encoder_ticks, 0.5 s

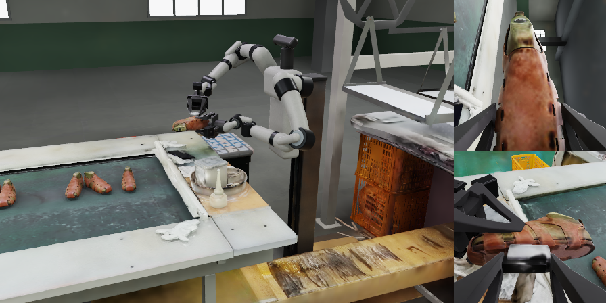R joints -55 89 -70 -128 55 -9 -29, 390 -111 286, 38 84 -39, 92 -39 6, 41. L joints -12 49 -62 -140 108 -29 3, 396 -56 247, 78 -63 0, 0 0 100, 60. Camera 913 1764 804, -32 -88 -34, -94 34 0
1422,3056,1256,595,2672,1949,1715,41,1915,2606,1343,455,3281,1719,2083,60

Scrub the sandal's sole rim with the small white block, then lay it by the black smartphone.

1438,2983,1307,680,2694,1967,1692,0,1915,2608,1342,453,3280,1727,2078,19
